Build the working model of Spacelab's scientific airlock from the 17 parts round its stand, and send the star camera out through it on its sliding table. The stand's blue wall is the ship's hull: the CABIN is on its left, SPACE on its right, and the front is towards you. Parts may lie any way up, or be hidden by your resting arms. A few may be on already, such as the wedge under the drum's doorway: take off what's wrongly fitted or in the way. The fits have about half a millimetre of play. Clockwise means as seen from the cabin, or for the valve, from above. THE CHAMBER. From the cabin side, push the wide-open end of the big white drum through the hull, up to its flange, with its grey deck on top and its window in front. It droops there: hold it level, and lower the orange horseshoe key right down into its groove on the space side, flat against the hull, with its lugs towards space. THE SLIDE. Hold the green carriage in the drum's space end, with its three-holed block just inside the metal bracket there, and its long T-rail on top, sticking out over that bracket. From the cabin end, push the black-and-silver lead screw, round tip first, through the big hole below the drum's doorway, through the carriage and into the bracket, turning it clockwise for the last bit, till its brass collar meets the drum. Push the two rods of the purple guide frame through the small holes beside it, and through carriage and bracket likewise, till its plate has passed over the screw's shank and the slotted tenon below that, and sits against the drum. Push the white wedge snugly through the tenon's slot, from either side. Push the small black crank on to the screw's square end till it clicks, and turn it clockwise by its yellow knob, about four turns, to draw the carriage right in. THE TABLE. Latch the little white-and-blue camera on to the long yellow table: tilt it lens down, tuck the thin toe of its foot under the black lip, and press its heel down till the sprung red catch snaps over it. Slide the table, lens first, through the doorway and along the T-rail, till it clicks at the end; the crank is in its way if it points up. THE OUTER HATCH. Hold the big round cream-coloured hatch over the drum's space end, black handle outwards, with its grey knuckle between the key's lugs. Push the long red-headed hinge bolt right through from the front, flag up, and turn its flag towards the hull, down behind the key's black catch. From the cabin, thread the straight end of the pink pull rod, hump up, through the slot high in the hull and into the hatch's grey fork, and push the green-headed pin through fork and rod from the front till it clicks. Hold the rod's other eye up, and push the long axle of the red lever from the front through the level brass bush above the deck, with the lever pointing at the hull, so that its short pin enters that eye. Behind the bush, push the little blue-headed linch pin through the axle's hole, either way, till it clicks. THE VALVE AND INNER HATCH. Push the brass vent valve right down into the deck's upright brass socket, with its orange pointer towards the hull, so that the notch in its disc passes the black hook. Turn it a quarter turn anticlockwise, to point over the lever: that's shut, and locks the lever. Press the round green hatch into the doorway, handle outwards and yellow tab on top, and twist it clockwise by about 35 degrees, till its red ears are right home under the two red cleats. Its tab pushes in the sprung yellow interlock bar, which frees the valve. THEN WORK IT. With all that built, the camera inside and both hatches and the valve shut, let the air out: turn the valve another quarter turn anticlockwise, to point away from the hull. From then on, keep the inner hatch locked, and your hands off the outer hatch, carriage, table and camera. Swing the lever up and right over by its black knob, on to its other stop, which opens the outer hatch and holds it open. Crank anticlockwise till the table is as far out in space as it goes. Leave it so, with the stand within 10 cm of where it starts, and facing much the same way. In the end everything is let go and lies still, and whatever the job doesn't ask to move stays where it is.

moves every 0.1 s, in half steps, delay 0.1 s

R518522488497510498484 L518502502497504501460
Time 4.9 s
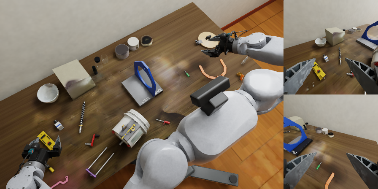C565 R584730426430556545554500584082e666652342 L402729302493557582600501508083e472670213

R536542476493518495484 L534504507497510501460
R563576451488530492491 L573508514493520503471
R581596439485542490500 L602512517489528502490
R589610427482546490500 L631514522489536502500
R586606428486544493500 L639516523489540502500
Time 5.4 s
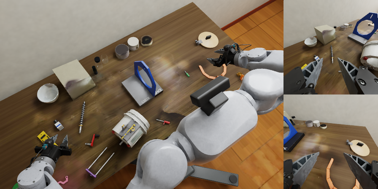C565 R600748416449564558577502564066e667651339 L422732305507563577599503488040e476670211

R586608428487546494500 L648516524490542500500
R583608428488546492500 L648516524492542502500e518508491
R561586443492534494500 L648516524492542502500e513512495
R541564458495522497500 L646512527494542498500
R518534481497510498500 L634510524496538499500
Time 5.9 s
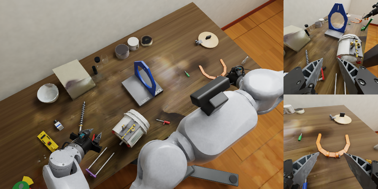C565 R620771401476570567595501533066e666654344 L459736312534569564588502452040e478670209

R502512494 L623514519496536499500
L589510512497526498500
L559506509498518499500e492510509
L527504504500508500500e501514503
L509498504
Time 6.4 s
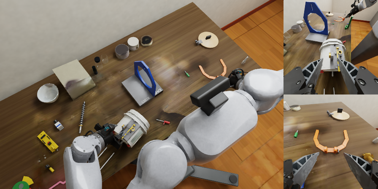C565 R620773401476571567595501532066e665656346 L479738315546570555576500435040e475669211

hold
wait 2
R499502502500500500492 L502502501500500500491
R499504502500500500492 L502504504500500500491
R497508505500500500495 L504508508500500500495
R496510509 L506510509
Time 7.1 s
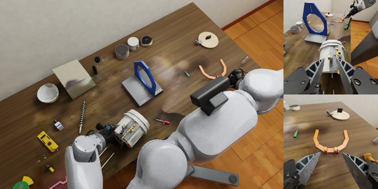C565 R620773401477571567595501532059e664656348 L479739315546570555576500435032e475670211

R493512514 L508512510
R494514515 L509512511
R493514514 L509512511
R494514513 L509512511
R492512512 L509512511
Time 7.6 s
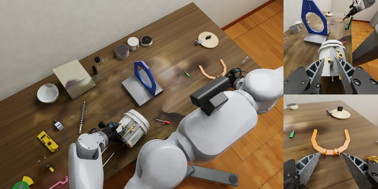C565 R619777404477571567595501532058e662658354 L481742318546570555576500435032e472669213

R494512513501498498500 L509512511
R493508510 L507510507
R495506507 L504506505
R499504502498500499460 L501502503500500500468
R500502500498500499460 L499500502499500502468
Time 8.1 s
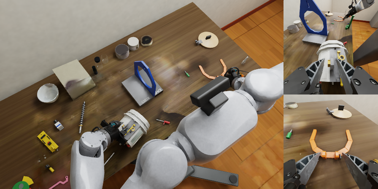C565 R618779406477571566595500533044e659660359 L483744320546570555576500435017e469668215

R499500502500500500460 L500500500499500502483
R500498500502500501461 L500500500500500500487
R500498500502500501460 L497500501500500500486
R500500500500500500460 L497500501500500500486
R500496500 L500496500
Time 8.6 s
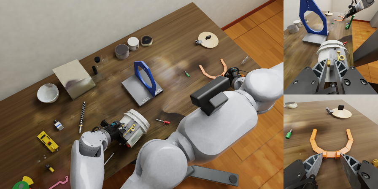C565 R618779406477571567595500532040e659659358 L483744320546570554576500435014e469668215

R500492500 L500492500
R500484500 L500486500
R500480500 L503480502
R503488499 L503484502
R506496499 L503492502
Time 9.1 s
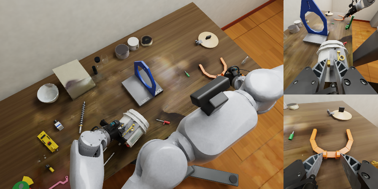C565 R617776407477571567595500533040e662658354 L483742320546570554576500435014e470668215

L502496501
hold
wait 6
R487494501504488498490 L500492517501502498490
R477488501506474495490 L500486532503504499490
R460478502515452489490 L488478567504510501490
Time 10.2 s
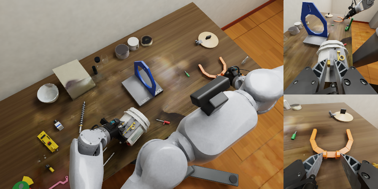C565 R614774406471570566591498542040e662658353 L483739323547569555575500434014e465664221

R446466504527434485490 L483472595507514497490
R440462503536428483490 L468472617506520502490
R440460503541430482490 L461480624501522506490
R437458503546432483490 L468494628496522509490
R434454504550434483490 L483502631493520507490
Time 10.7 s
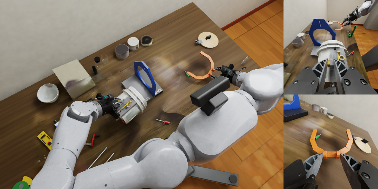C565 R598764407439555557544463582040e662657352 L477732353556565551566502425014e448647254

R433450502556438482490 L506508615491514506490
R432448504560442483490 L517512602493510507490
R432448504563444483490 L525510566495506504490
R429446505564446481490 L525508541
R427444503566448482490 L517506521e511486534
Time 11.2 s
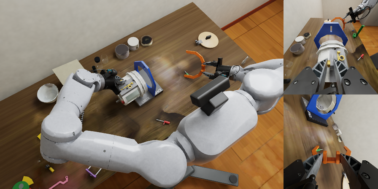C565 R581752405419541543490419558040e662657353 L481733374558569543559500420014e448643283

R426440502568448482490 L511502515e511482527
R426444502567450480490 L500500507
R426446502567450480490 L497500505
R427448501567448480490 L496500502
R427450501567448480490 L496500502
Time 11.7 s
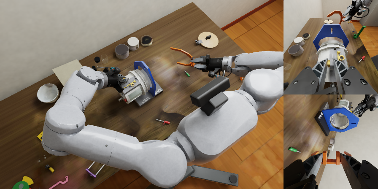C565 R563739404410537524459409488040e661657355 L483733376558569542559500419014e449641287

R427450501567446480490 L496500502e506488512
R423450498565444479490 L496500502e506486512
R423450498561442481490 L496500502
R423450496560440483490
R425448497557436484490
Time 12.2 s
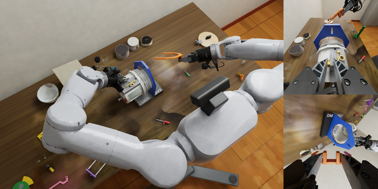C565 R546730403413549501468445423040e656658363 L483733376558570543559500420014e450640288

R424446494555432484490
R421442494551428486490
R421440492547424488490 Le506488509
R408432471538414494490 Le508488510
R405432454529410496490
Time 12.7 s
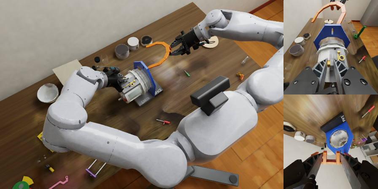C565 R531717405429566476522488403040e641656378 L483733376558570543559500420014e450639288

R413444457522426500490
R428458485519450501490
R447480478510472500490
R455490474504490501490
R470498480
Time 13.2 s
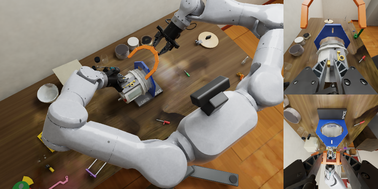C565 R515709397443570458558499419040e622651389 L483733376558570543559500420014e451638289

R481498482
R490498490
R495498494 Le504492508
R497498498 Le504492508
R497498498
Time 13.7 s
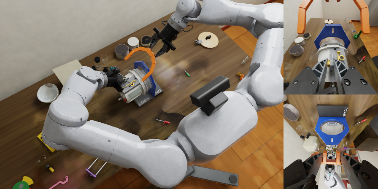C565 R513709396443570458559500419040e620650390 L483733376558570543559500420014e451637290

R497498498
hold
hold
hold
hold
hold
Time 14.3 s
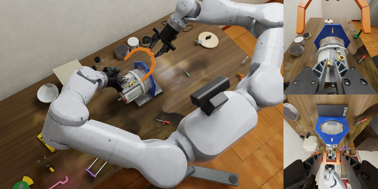C565 R512709395443570458559499419040e619650390 L483733376558570543559500420014e451637290

hold
R498500496 L502496501
R496500495 L502492504
R495500494 L504492505
R493502495499498502490 L508496506
R492502494 L511498505
R495502494 L509500504
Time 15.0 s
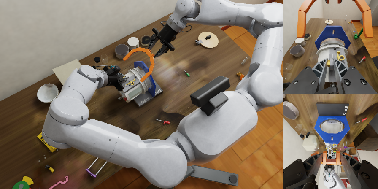C565 R511709394443570457559499419040e619650390 L483732377557570543560500420014e452636291

R498502496 L512500503
L514502505
L512500503
L509500504
L509502504
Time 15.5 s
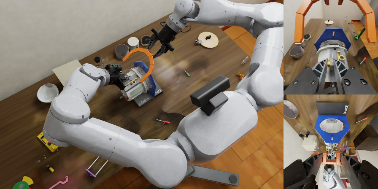C565 R511709394443570457559500420040e618650390 L485732378557570543560500420014e452636292

L509502504
L508502503e506494512
L504500501e506494512
hold
hold
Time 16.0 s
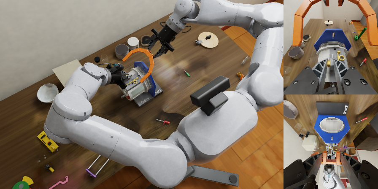C565 R511709394443570457559499420040e618650390 L486732379558570543560500420014e453635293

hold
hold
R500500500503500499490 L504500501501504498490
R501500498504502498490 L504500501
L502502501
L502500501
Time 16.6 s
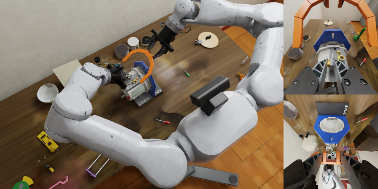C565 R511709393443571458559500419040e619650390 L487732379559569542558500419014e453636294

hold
L502500501
L503502499
L504502501
L505500503
L507500505
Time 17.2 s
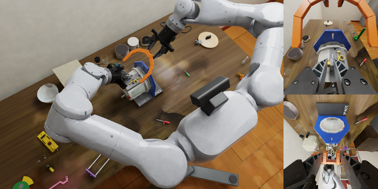C565 R511709394443571458559500419040e619650390 L487732380559569542558500419014e453636294

L508500506
L510500507e508494513
L512500508e509494516
L511500505
L508498506
